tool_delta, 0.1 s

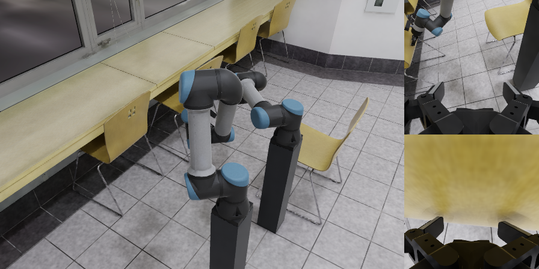R 14 1472 2338, -67 60 43, 54 1 84, 85. L 46 1126 1499, 37 69 62, 69 24 -68, 85. Camera 1249, 0 62 78, 100 0 0

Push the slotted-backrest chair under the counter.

R519502520500500500501 L500500500500500500501
